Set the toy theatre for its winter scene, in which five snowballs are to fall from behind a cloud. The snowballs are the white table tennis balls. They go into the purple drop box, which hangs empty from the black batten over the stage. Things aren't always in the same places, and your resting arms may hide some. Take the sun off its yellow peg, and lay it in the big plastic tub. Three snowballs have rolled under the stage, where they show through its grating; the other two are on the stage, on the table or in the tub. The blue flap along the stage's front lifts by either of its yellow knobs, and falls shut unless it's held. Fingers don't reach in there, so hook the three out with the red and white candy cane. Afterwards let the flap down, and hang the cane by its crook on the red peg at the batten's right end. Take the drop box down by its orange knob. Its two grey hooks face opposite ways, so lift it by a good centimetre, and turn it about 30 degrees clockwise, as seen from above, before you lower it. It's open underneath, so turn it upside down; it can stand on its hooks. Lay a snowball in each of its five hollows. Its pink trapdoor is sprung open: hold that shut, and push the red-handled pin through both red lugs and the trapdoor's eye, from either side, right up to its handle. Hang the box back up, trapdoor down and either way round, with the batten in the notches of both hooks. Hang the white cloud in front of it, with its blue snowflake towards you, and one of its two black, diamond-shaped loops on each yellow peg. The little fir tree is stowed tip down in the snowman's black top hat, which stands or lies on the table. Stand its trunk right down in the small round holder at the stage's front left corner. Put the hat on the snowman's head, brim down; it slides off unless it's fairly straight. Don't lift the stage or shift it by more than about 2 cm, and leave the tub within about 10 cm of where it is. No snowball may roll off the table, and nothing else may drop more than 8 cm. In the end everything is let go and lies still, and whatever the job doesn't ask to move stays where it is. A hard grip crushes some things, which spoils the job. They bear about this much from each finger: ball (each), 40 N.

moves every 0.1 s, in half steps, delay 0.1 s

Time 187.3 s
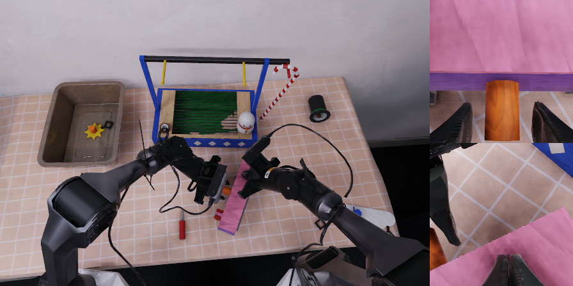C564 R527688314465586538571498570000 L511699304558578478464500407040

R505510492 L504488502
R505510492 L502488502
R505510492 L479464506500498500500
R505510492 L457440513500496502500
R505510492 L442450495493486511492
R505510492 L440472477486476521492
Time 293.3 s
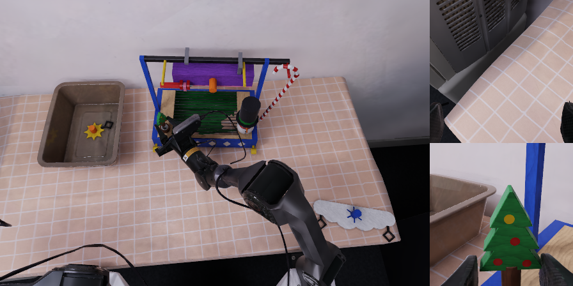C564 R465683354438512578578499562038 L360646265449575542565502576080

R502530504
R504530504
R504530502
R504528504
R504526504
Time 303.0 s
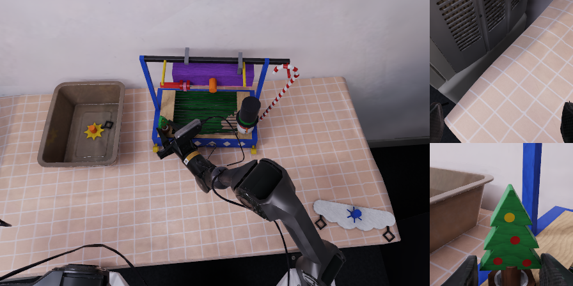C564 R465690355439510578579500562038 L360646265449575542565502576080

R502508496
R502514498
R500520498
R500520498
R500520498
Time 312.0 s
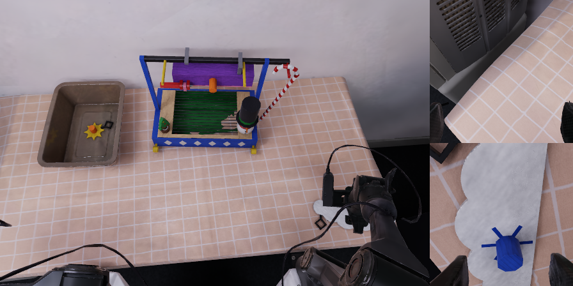C564 R604697291528596502516493598050 L360646265449575542565502576080

R522492498490500497500
R522494498490498497500
R518494499492498497500
R514494503
R509494507
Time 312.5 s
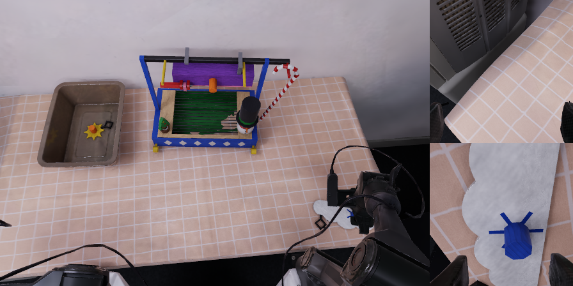C564 R607697289529596496517499599050 L360646265449575542565502576080

R507494507
R506494506
R506494506
R506496506
R504498504
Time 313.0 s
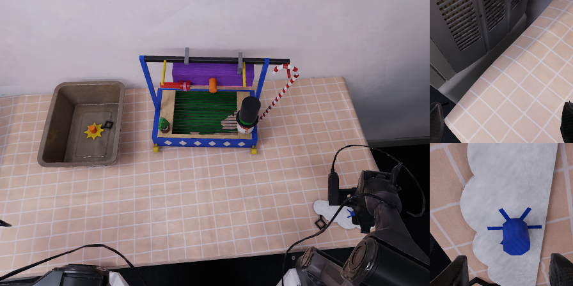C564 R608696289529595496517499599050 L360646265449575542565502576080

hold
hold
hold
R506518502
R512532505
R513536507
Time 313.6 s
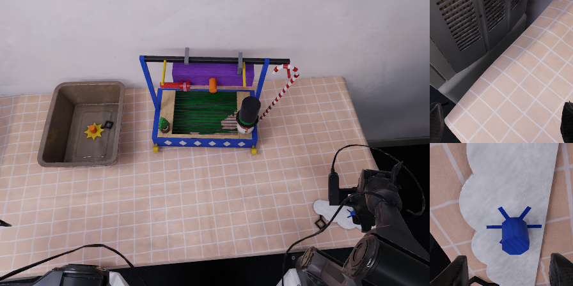C564 R608697289529595495516501599050 L360646265449575542565502576080

R511536507506500500500
R508532503506502500500
R506528500
R504524500
R504520502
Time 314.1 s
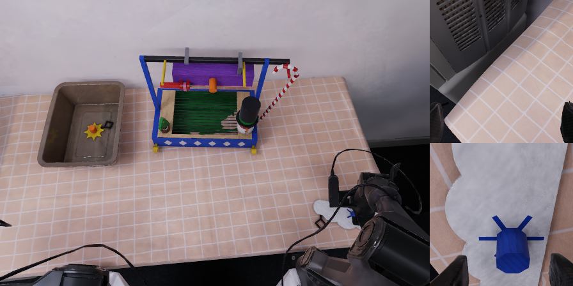C564 R611703290529595495515501599050 L360646265449575542565502576080

R502520500
R502520500
R502520498
R500514500
R498508500
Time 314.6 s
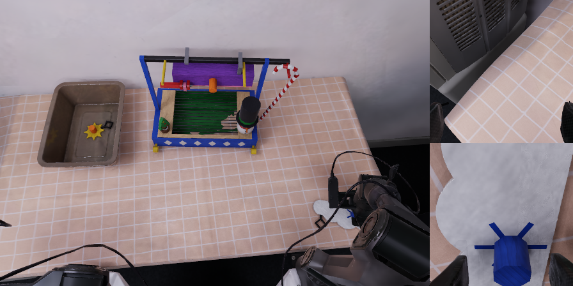C564 R612706290529595495515501599050 L360646265449575542565502576080

R496506500
R496506500
R496506500502502500460
R496506500502502500460
R496504500502502500465
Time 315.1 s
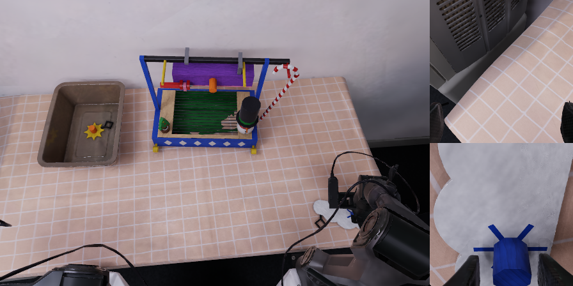C564 R612707290530595495515501599028 L360646265449575542565502576080

R498502500502500500479
R498502500502500500480
R498502500502500500480
hold
hold
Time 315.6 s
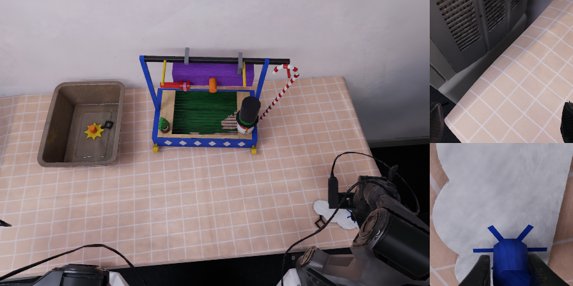C564 R612707290530595495515500599021 L360646265449575542565502576080

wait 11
R496466500502502500490
R494428500
R481408509516508501490
R468404518528514502490
R458430525538518503490
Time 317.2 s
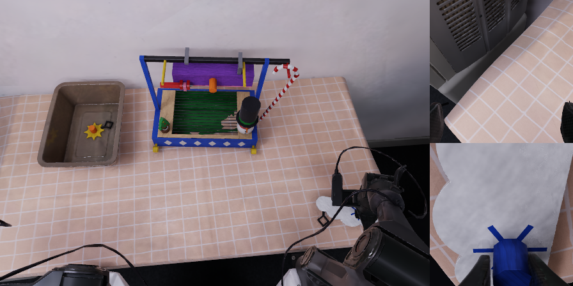C564 R612699290531595498517496598021 L360646265449575542565502576080

R456454529544520504490
R454470528546520506490
R452478528546520508490
R451476536549520510490
R451476540549520512490
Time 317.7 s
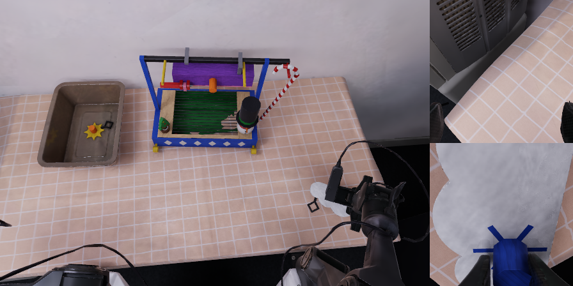C564 R603690294530593522532468589021 L360646265449575542565502576080

R451474540551518514490
R451472540551518514490
R451470540549516518490
R449468540549516520490
R447468540548514524490
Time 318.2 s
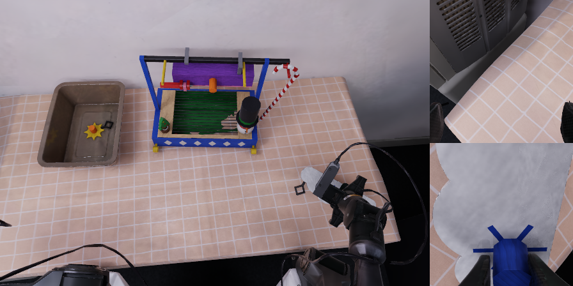C564 R593687300526585546546447571021 L360646265449575542565502576080

R445466540548512526490
R442464542546510530490
R442462542545510534490
R441460539543510536490
R441458537541510537490
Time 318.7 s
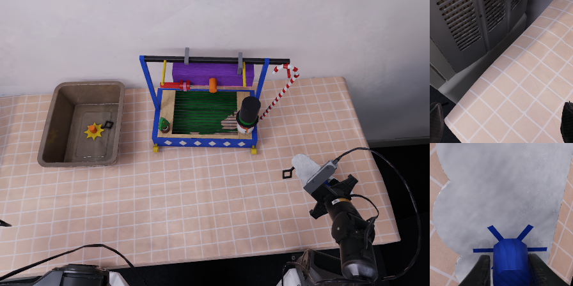C564 R582683307516572567562440550021 L360646265449575542565502576080

R439456535537508541490
R439456533535508543490
R437458531530506547490
R437460529526506548490
R437460529522506550490
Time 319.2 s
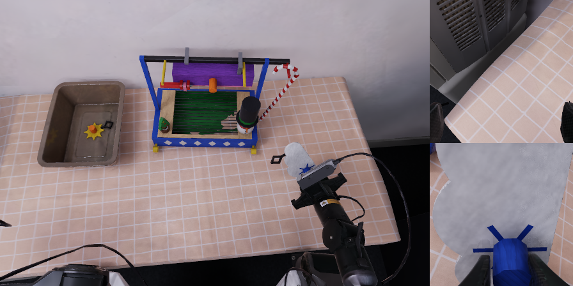C564 R569678312501559581579450536021 L360646265449575542565502576080

R440460527520506550490
R442460527516506551490
R442462525514506551490
R444462526510506553490
R444458528510506553490
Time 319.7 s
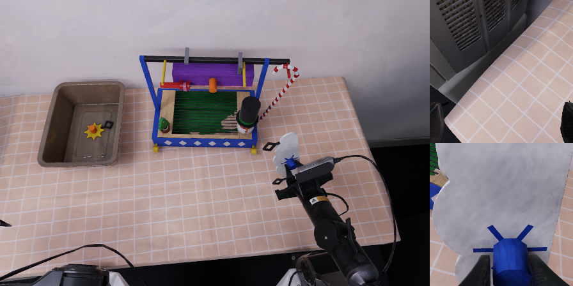C564 R556673316485549586593477529021 L360646265449575542565502576080

R444458528508504555490
R441452529508502553490
R439450529506502553490
R438448527506502553490
R438448527506502553490
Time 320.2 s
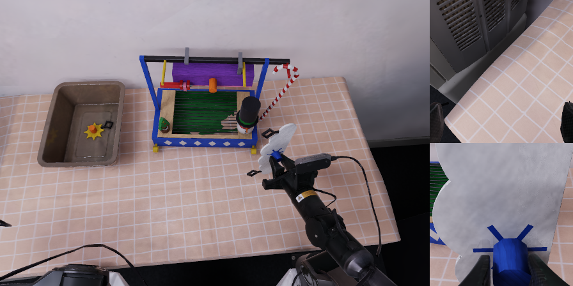C564 R545670320473541587596511525021 L360646265449575542565502576080

R439448529504504552490
R439446529502506554490
R439446529502508554490
R441446529500510554490
R443448530498510554490
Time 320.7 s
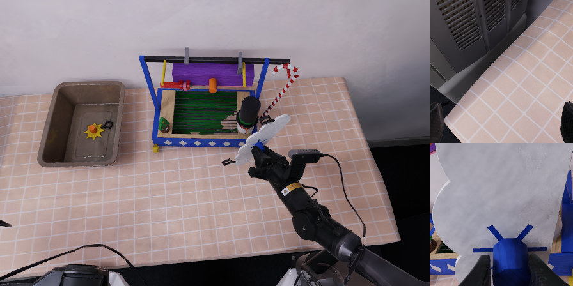C564 R533665324463532587587544521021 L360646265449575542565502576080

R441450529498510554490
R441448529498510554490
R441450529498510552490
R441450529498512552490
R442452527498512552490
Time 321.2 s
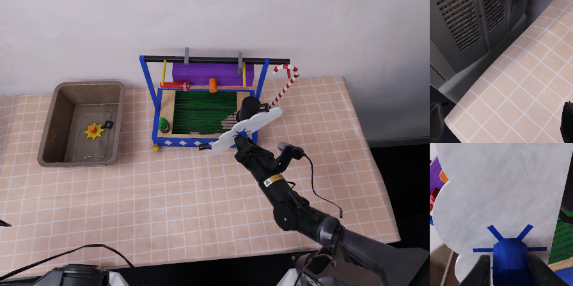C564 R521660329459524588568572512021 L360646265449575542565502576080

R442452527498514552490
R444452528498514552490
R444452526498514552490
R446454526500516552490
R448454526500516552490
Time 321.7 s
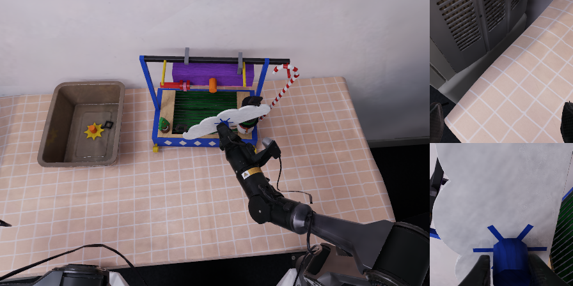C564 R508654334461515591541591503021 L360646265449575542565502576080

R450456524500516552490
R454456522500516550490
R469466514501510534490
R475470512502510528490
R475472512502508526490
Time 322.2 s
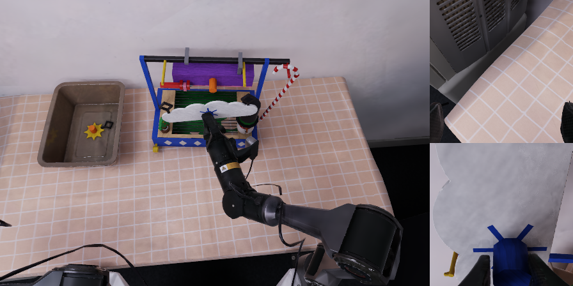C564 R499650338467506594513599499021 L360646265449575542565502576080

R481474509502506520490
R489476513503504514490
R495480518503504508490
R496480522504504506490
R498480520504502506490
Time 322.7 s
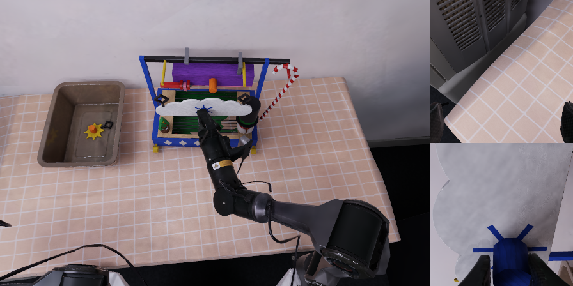C564 R495649340470503595504600498021 L360646265449575542565502576080

R498480520
R496480520
R494482520
R493484515
R491486509
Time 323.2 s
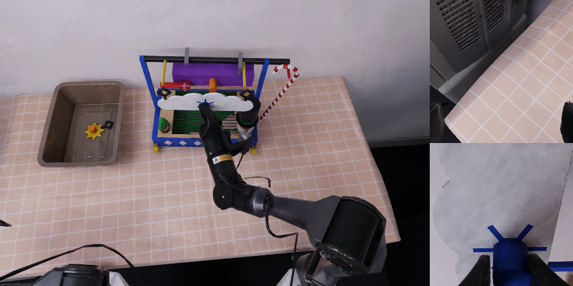C564 R496648343471502596501600498021 L360646265449575542565502576080

R492486505
R492484503
R492484503
R494488504
R498492502
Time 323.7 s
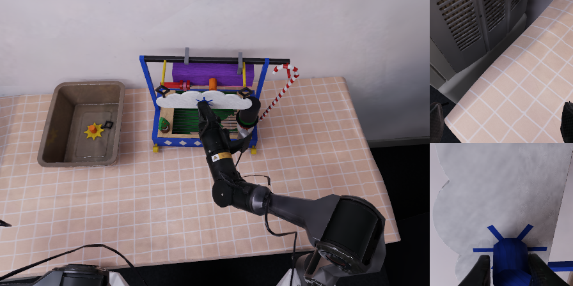C564 R495647344471501596501600499021 L360646265449575542565502576080

R500494500
hold
hold
hold
R501496508
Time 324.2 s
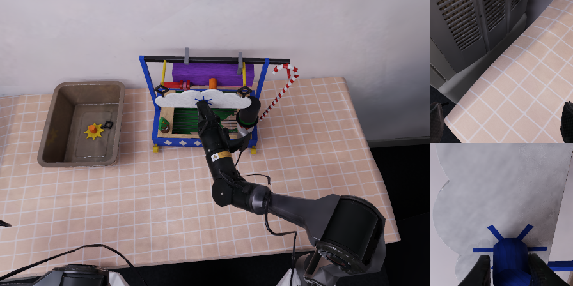C564 R495647344470501595501600499021 L360646265449575542565502576080

R503496514502502500490
R501496512
R500502506
R499506512
R499506518
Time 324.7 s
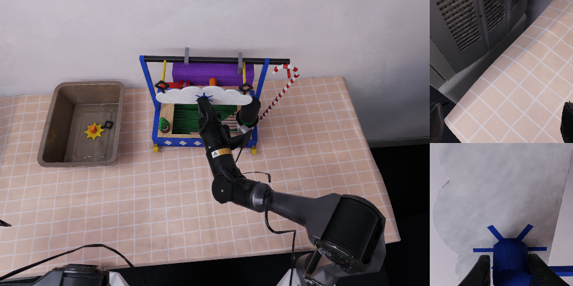C564 R496645346471500596501600500022 L360646265449575542565502576080

R499506516
R499508514
R499508518
R499508518
R498508524
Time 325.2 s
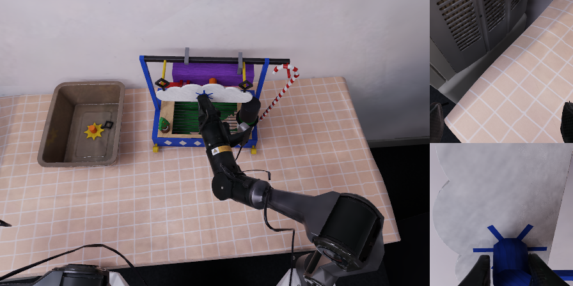C564 R495645348471500596501600501022 L360646265449575542565502576080

R500508528
R502508528
R504506524
R505504518
R505504514
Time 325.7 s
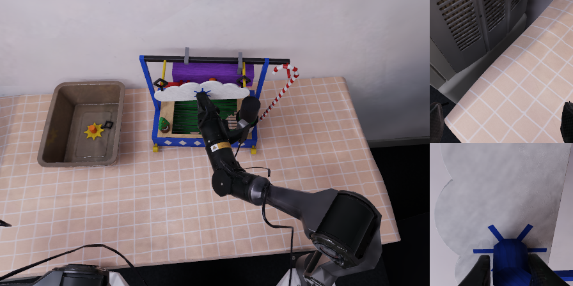C564 R495646350470500595500600500021 L360646265449575542565502576080

R505504512
R505504512
R505504512
R505504510
R505504510
R505504508
R505504508
R505504508
R505504508
R505504508
R505504508
R504502506
R506502506
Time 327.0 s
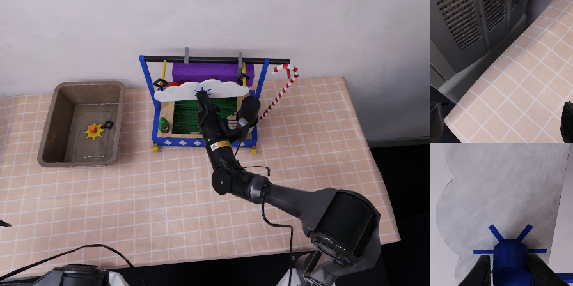C564 R495646351470500595500600500021 L360646265449575542565502576080

R504504506
R504504506
R506502506
R506502506
R504504506
R504504506
R508504501500498496490
R508504495500494496490
R508504495500496496490
R509504493
R503502490
R501502488
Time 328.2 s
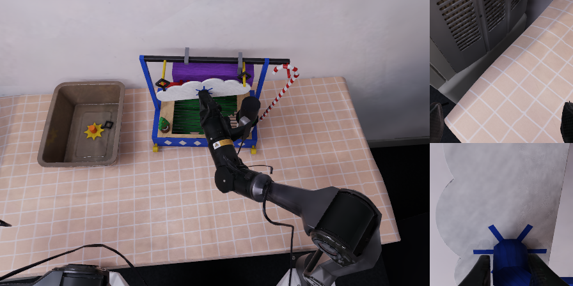C564 R496646352469500595502600500021 L360646265449575542565502576080

R501500488
R501500488
R499500490
R497500492
R496500496
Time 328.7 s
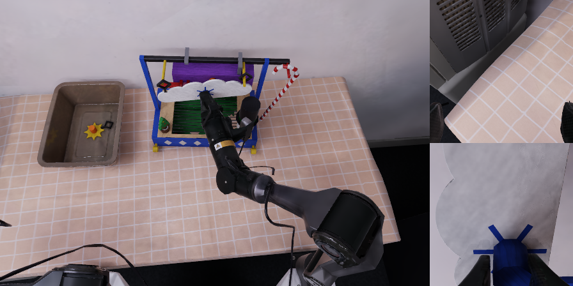C564 R497647351469501595503600500021 L360646265449575542565502576080

R496500498
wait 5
R500500498500498500490
R498500498
hold
hold
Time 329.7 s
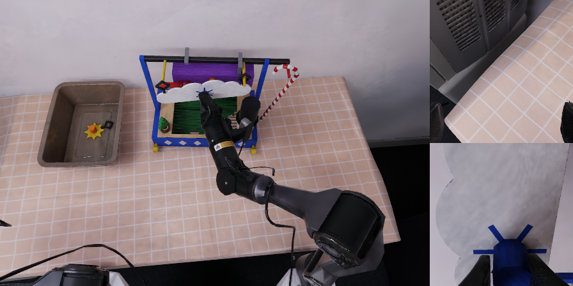C564 R496646350468501595502600500021 L360646265449575542565502576080

R500500502500504500490
R498500504500510500490
R498500506500516500490
R501498510500520500490
R505500512500522500490
R505500512502522500490
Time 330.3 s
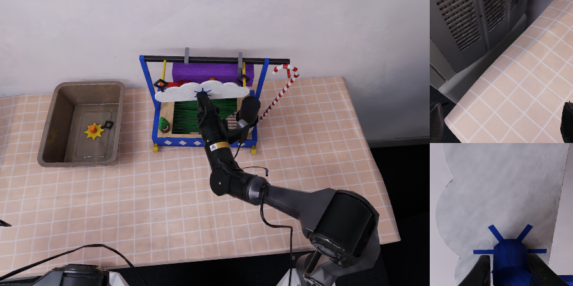C564 R495646350472501596502600499021 L360646265449575542565502576080

R505500510502518500490
R506500506502512498490
R506500506502506498490
R504500504
R504500504
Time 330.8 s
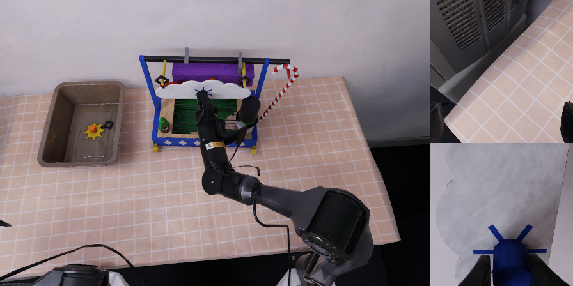C564 R495646351480501598502600499021 L360646265449575542565502576080

R504500504
R502500504
R502500504
hold
hold
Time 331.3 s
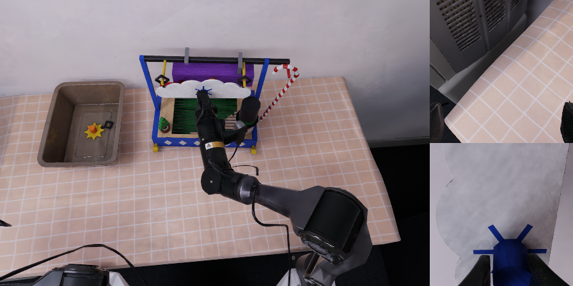C564 R495646352481500598502600500021 L360646265449575542565502576080

hold
R500508500
R500514502
R500518502
R500518502
R500512500
R500508498
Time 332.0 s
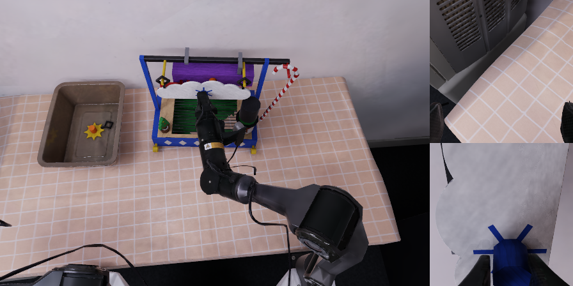C564 R495648352482501598502600500021 L360646265449575542565502576080

R500506498500498500526
R500504498500498500526
R500504498500498500519
R500506498
R500506500
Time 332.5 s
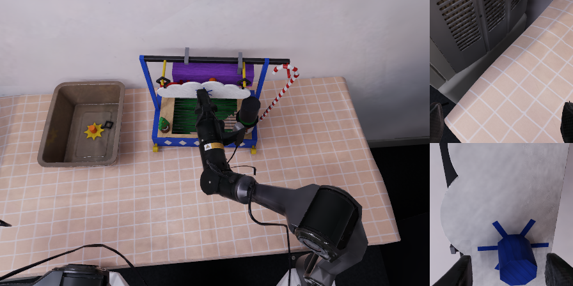C564 R495649352482500598502600500045 L360646265449575542565502576080

hold
hold
R508502471
R513504441498500498500
R513500437
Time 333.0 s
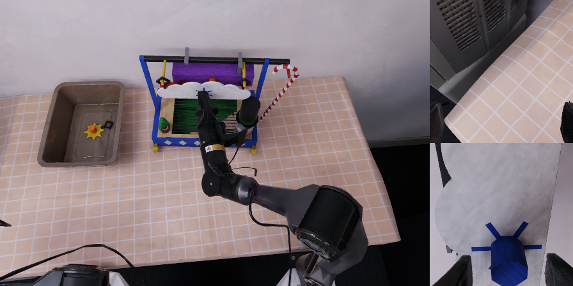C564 R496650350481501598503600500045 L360646265449575542565502576080

R527496436496486494500
R545498437493474487500
R556502446489466481500
R554506456488460477500
R557510460488462469500
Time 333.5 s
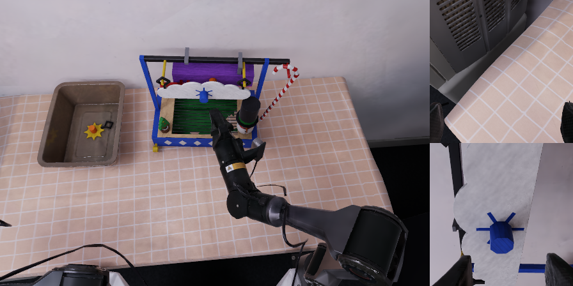C564 R505650338469506595511599497045 L360646265449575542565502576080

R560512457489464465500
R560514457491470459500
R562514457492476455500
R559516459494482451500
R559516463496488450500
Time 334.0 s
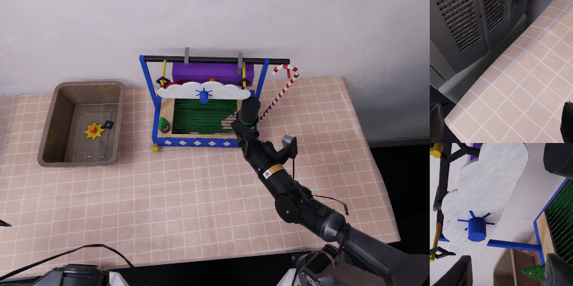C564 R519651330453522586536593496045 L360646265449575542565502576080

R557514464498492448500
R557512466498494448500
R553510468498494452500
R544508471497496460500
R534502477497496466500
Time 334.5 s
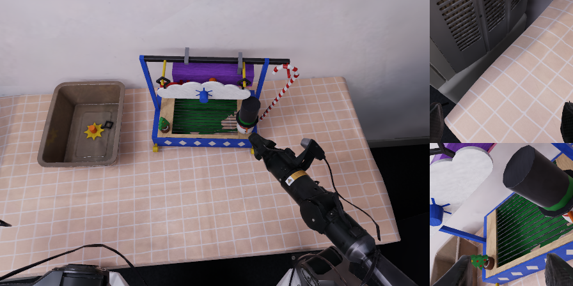C564 R532654323458538582565576497045 L360646265449575542565502576080

R521494486500498476500
R519492489499500482500
R519490491499500486500
R519492491499500486500
R517492491499500486500
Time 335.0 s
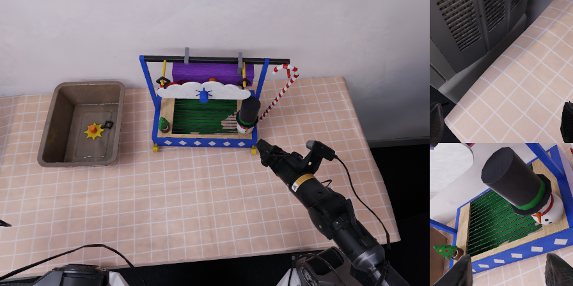C564 R537655321464546581577564498045 L360646265449575542565502576080

R517492491501498486500
R517490491501498486500
R515490491501498488500
R509488493500500494500
R502488496
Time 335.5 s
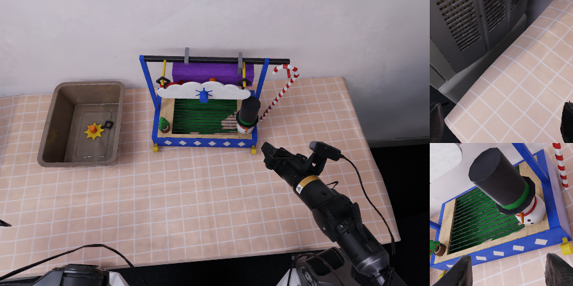C564 R541656319468550580583556499045 L360646265449575542565502576080

R500488498
R500488498
R498488498
R496488498
R496490498
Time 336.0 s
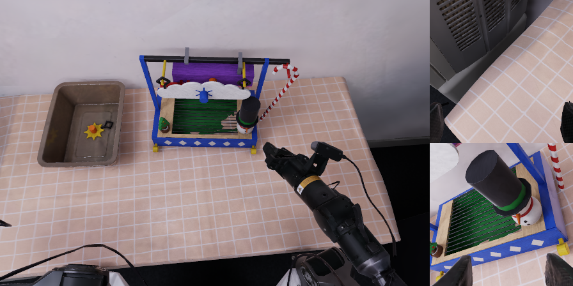C564 R542655319469550581583555498045 L360646265449575542565502576080

R498494498
hold
hold
hold
hold
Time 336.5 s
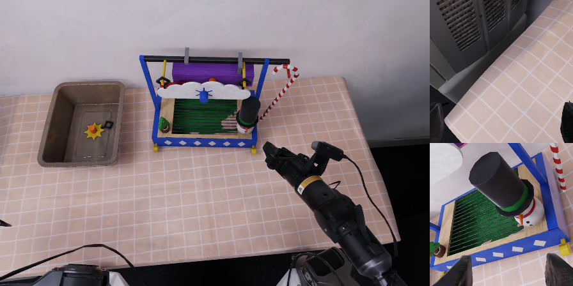C564 R541654319469550581583556498045 L360646265449575542565502576080

hold
hold
hold
hold
hold
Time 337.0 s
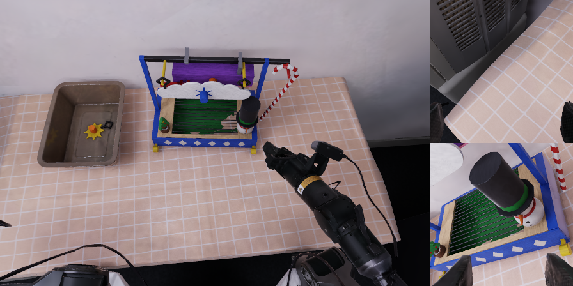C564 R541654319468550581583555498045 L360646265449575542565502576080

hold
hold
hold
hold
hold
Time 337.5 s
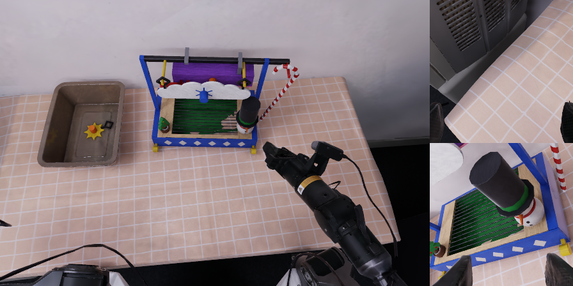C564 R541654319468550581583555498045 L360646265449575542565502576080

done
